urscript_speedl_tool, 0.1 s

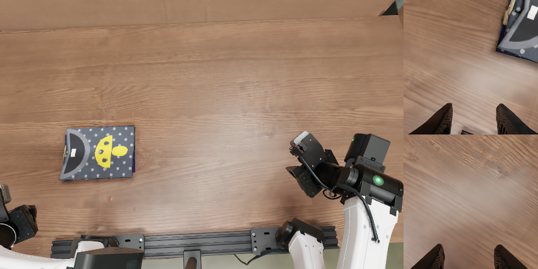R 244 677 132, -31 87 38, 78 1 63, 39. L -425 670 14, -17 87 47, 93 -1 37, 39. Camera 828, 0 95 30, 100 0 0

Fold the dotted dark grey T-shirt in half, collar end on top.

speedl(in_tool([0.000, 0.000, 0.000, 0.00, 0.00, 0.00]), a=5) # right
rq_move(146) # right
speedl(in_tool([-0.008, 0.001, 0.008, 0.00, 0.00, 0.00]), a=5) # left
rq_move(146) # left
